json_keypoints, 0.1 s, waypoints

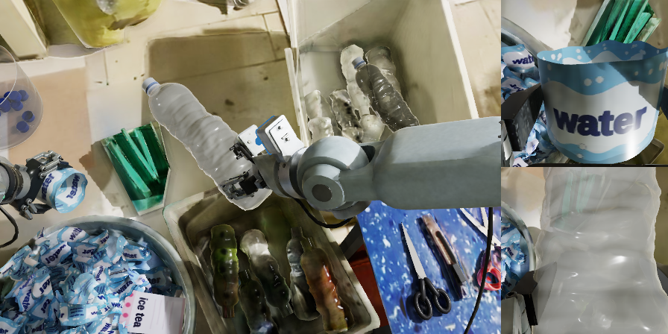R 438 -37 354, 38 42 -82, 60 -79 -13, 74. L 476 309 293, 27 -24 -93, 76 -54 36, 86. Camera 108 -23 1185, 38 -5 -93, -12 -99 0
{"right": {"points": [392.1, -87.2, 452.9, 409.5, 0.6, 360.1, 465.8, -74.3, 347.9]}, "left": {"points": [443.4, 337.8, 404.6, 516.6, 280.6, 311.9, 435.8, 338.2, 273.6]}}

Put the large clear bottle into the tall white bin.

{"right": {"points": [423.7, -101.4, 493.8, 464.5, -31.2, 398.6, 495.5, -94.4, 391.6]}, "left": {"points": [376.7, 329.7, 400.7, 440.0, 279.5, 303.2, 377.0, 321.2, 274.3]}}
